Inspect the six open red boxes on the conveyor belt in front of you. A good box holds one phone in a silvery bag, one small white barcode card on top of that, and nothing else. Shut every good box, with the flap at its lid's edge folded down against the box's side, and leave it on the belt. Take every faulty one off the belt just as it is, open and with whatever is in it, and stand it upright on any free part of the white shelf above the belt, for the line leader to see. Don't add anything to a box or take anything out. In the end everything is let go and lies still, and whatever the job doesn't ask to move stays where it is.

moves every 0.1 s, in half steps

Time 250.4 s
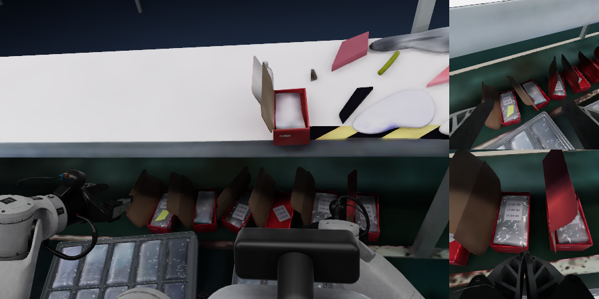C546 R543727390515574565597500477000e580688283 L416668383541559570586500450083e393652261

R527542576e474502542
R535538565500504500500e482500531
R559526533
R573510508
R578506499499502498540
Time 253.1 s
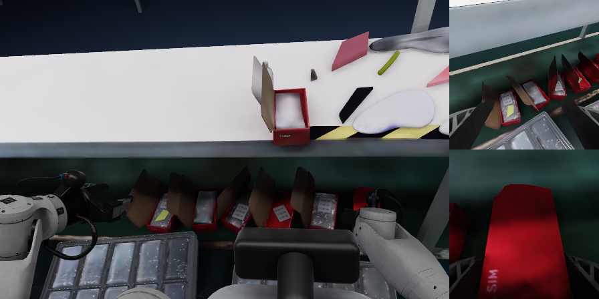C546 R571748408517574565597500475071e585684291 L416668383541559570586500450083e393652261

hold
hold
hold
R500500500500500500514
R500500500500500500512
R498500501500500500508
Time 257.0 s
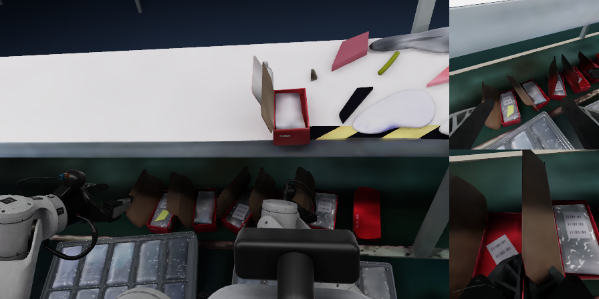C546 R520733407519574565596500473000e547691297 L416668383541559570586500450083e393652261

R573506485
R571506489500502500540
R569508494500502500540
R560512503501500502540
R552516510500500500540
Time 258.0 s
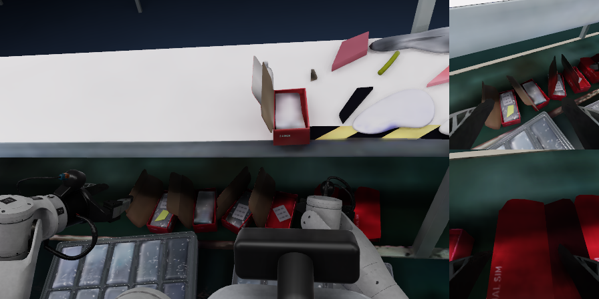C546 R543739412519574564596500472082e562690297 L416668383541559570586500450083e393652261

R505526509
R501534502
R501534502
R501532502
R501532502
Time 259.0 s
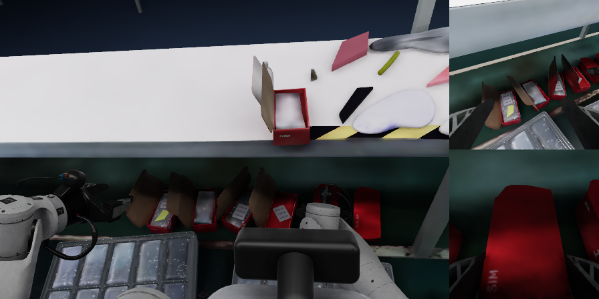C546 R543748414518574565596500472071e561690298 L416668383541559570586500450083e393652262

R504504498
R504504498
R504504498
R504504498
R504504498
R504504498
R504504498
R504504498
R504504498
R504504498500500500512 L513514509
R504504498500500500512 L527526518500498500500
R501484493500500500507 L556546530498498501500
R495464487 L572562540498496501500e489502532
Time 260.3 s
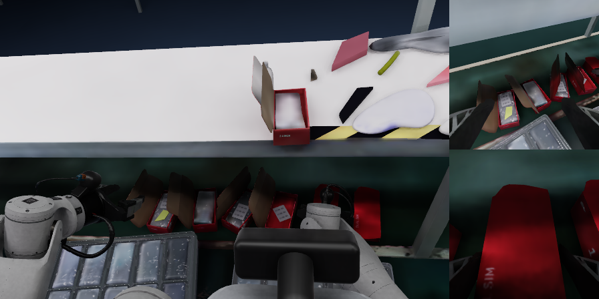C546 R543746413519574564596499472082e562690297 L422675389538559571588501453083e393654265

R495442478 L591574541497498499500e487500540
R498434470 L599584535496498500500
R521438449504490503500 L606582527496496502500
R542446432504484503500 L609576521496496502500
R564452414503482501500 L615570509497498499500e505524558
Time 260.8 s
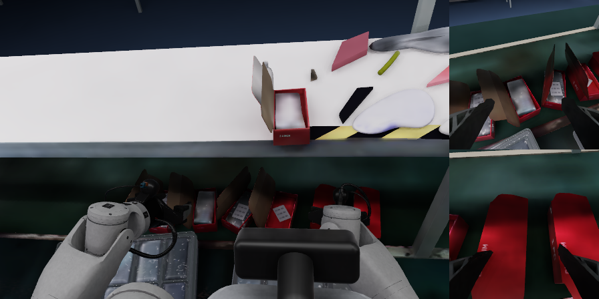C546 R549732400514574566598500480082e572690284 L446697396532563571591500459083e393660276

R561450408503478501500 L617568501497496499500e516536554
R568450405504478500500 L616570486496496502500
R564448405504478500500 L622562479497496499500
R566450404502478499500e625394405 L620560475499494498500
R567450403502478499500e623362406 L621560472498494496500
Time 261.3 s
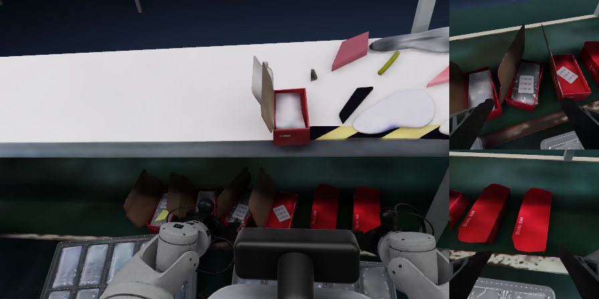C546 R566720376500572570600501500082e600674259 L473715392526565571593502464083e404674284

R565454411504480498500 L613562470496494497500
R556462416502480499500 L604560472495494498500
R542474432499484498500 L579546480496494497500
R531482451498490496500 L558532486
R513492473 L528516493e516508510
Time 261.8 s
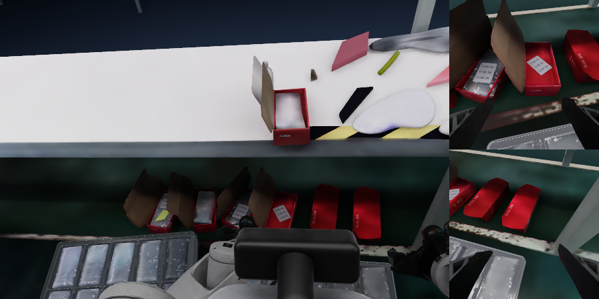C546 R578712361491571570599500513082e612647242 L493727386524566571595500469083e420686284

R504496491 L510506497e503502510
R496498497
R496498500
R496498500
R496498500
R496498500
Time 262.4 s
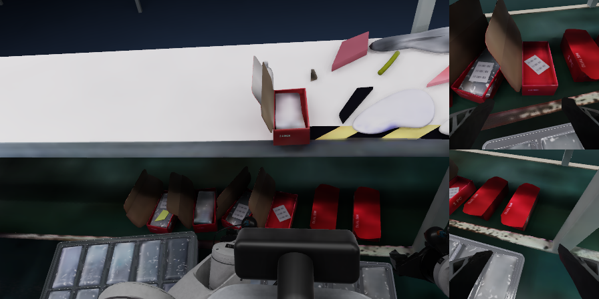C546 R578712360491571570599500513082e611647241 L493727386524566571595500468083e420686285

hold
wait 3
L505508513
L510518529
L521526545502500499500
L526532556
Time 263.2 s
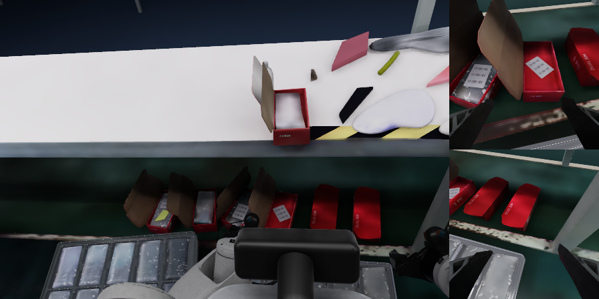C546 R578711360491571570599500513082e611647241 L495732393523566571595500469083e423687290

L530530550504500498500
L531522543
L537516524
L539508516
L540504509
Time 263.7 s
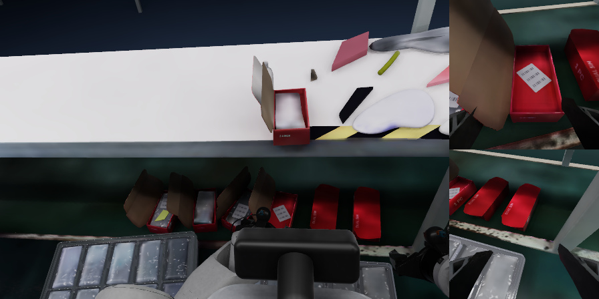C546 R578711360491571570599500513082e611647241 L503737400523565572595500469083e431690297

L537504506
L524512503
L513522503
L505530502
L505530502
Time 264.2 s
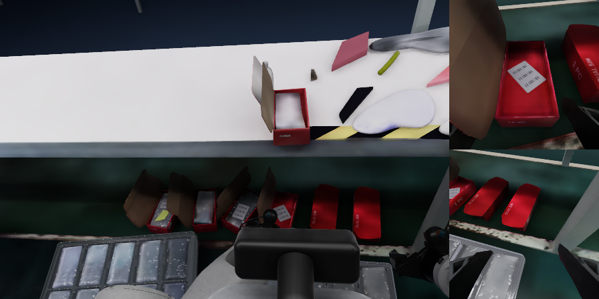C546 R578711360491571570599500513082e611647241 L506742401523565572595500469083e434691298

L506530499
L506530499
L504530500
L505528502
L504516500500500500469
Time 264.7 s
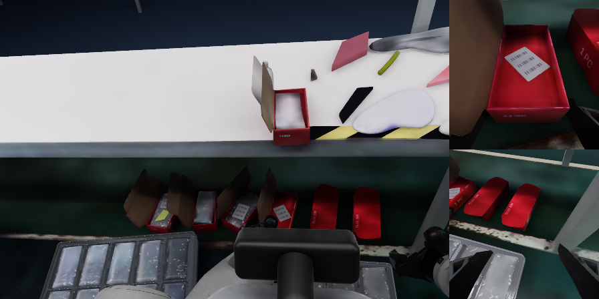C546 R578711360491571570599500513082e611647241 L506750402523565572595501469076e436691299

L506504499500500500469
L504498500500500500482
L504498500500500500482
L504498500501500497482
hold
hold
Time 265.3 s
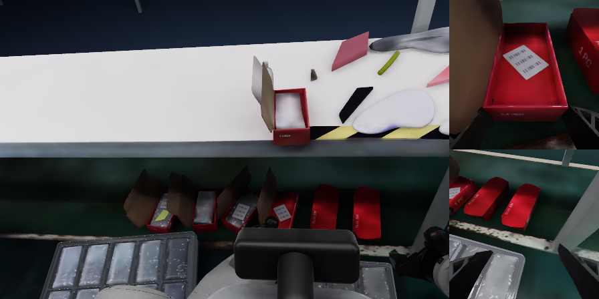C546 R578711360491571570599500513082e611647241 L507750402523565573595500469070e436691299

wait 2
L499480498
L499460498
L496440493500504500490
L495434485500506500490
L484420463502516499490
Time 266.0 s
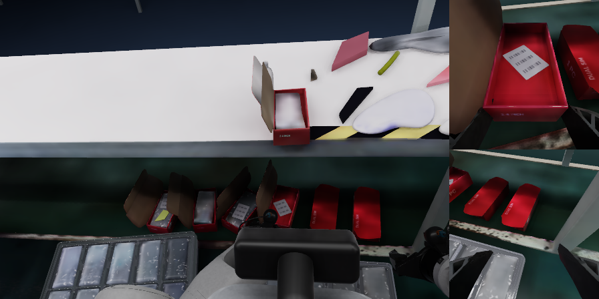C546 R578711360491571570599500513082e611647241 L507738398527565571594500465070e430689297

L477410442502526499490
L456418439503540501490
L442430444503552501490
L423450458502556504490
L423460467502556504490
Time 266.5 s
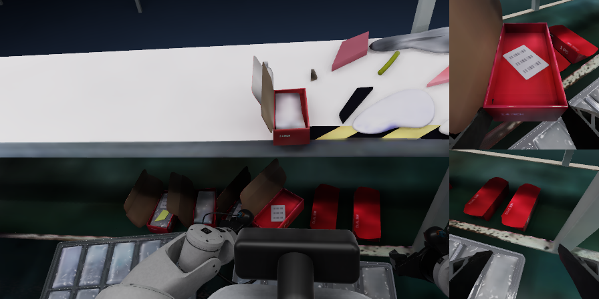C546 R578711360491571570599500513082e611647241 L497720384556564553570497429070e402670296

L420468475503554505490
L419470478503554505490
L414466481503554505490
L415454483503554505490e471424508
L422422483503544505490e475424504
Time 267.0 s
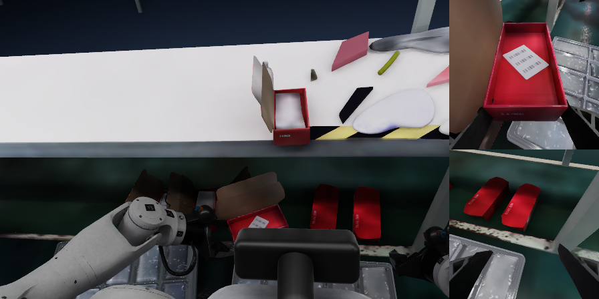C546 R578711360491571570599500513082e611647241 L479710375574564519526498403070e387643300

L432394485504536503490
L456374489504516503490
L474366497
L489366488502494504490
L488368490502490504490
